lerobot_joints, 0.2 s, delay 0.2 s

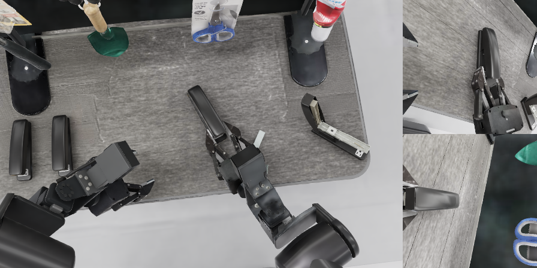R joints 2 -13 30 -80 -12 3 -5, 460 -71 32, 84 34 -42, 38 -93 0, 29. L joints -8 31 -35 -109 -4 49 -41, 401 88 85, 27 -55 -79, -91 -42 -2, 55. Camera 291 -15 942, 19 -2 -98, -13 -99 0
{"right_j1.pos": 2.1, "right_j2.pos": -12.9, "right_j3.pos": 30.3, "right_j4.pos": -79.6, "right_j5.pos": -12.2, "right_j6.pos": 3.5, "right_j7.pos": -5.2, "right_grip.pos": 27, "left_j1.pos": -8.3, "left_j2.pos": 31.1, "left_j3.pos": -34.5, "left_j4.pos": -109.1, "left_j5.pos": -3.8, "left_j6.pos": 49.4, "left_j7.pos": -41.2, "left_grip.pos": 51}

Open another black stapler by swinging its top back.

{"right_j1.pos": -0.8, "right_j2.pos": -4.7, "right_j3.pos": 30.4, "right_j4.pos": -73.3, "right_j5.pos": -12.9, "right_j6.pos": 1.9, "right_j7.pos": -20.7, "right_grip.pos": 0, "left_j1.pos": 7.1, "left_j2.pos": 27.8, "left_j3.pos": -20.2, "left_j4.pos": -112.6, "left_j5.pos": 0.9, "left_j6.pos": 43.9, "left_j7.pos": -29.4, "left_grip.pos": 52}
